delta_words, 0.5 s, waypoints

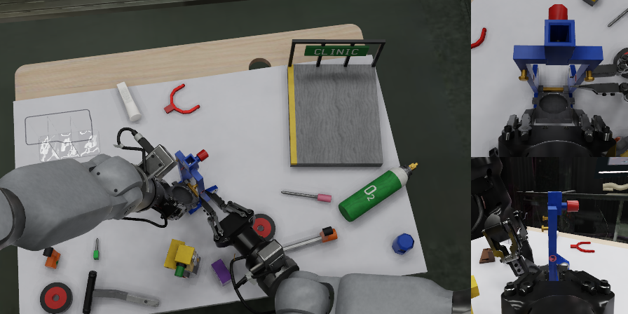R -65 1202 371, -62 26 74, 77 0 64, 12. L -117 1232 371, 27 94 22, 64 -1 -77, 53. Camera 1270, 0 94 35, 100 0 0

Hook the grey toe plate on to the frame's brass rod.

R left 3 near 1 tipaway 0 close 12 L down 4 tipaway 2 tipright 3 close 41
